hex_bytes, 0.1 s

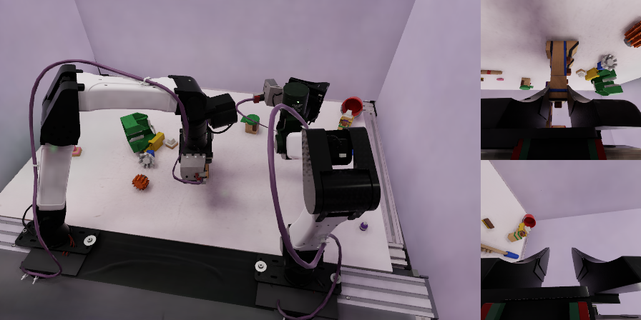R 219 473 726, 38 1 92, 12 -99 -4, 50. L -120 606 651, -7 97 25, -100 -6 -7, 31. Camera 727, 0 71 70, 100 0 0

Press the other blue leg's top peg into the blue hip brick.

8008008008008008007868017F5806805808802CA1
